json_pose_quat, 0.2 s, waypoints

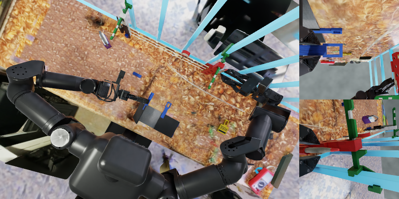R 610 -247 211, 16 85 -50, 98 -18 0, 23. L 263 34 128, 23 -94 -27, 1 -28 96, 22. Camera 295 32 996, -1 -1 -100, 52 -86 0
{"right": {"position": [0.610, -0.247, 0.211], "rotation": [0.319, -0.664, -0.555, -0.386], "gripper": 0.023}, "left": {"position": [0.263, 0.034, 0.128], "rotation": [0.597, 0.794, 0.074, 0.088], "gripper": 0.022}}

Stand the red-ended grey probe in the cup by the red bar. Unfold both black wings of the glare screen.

{"right": {"rotation": [0.319, -0.665, -0.555, -0.386], "gripper": 0.024}, "left": {"gripper": 0.015}}
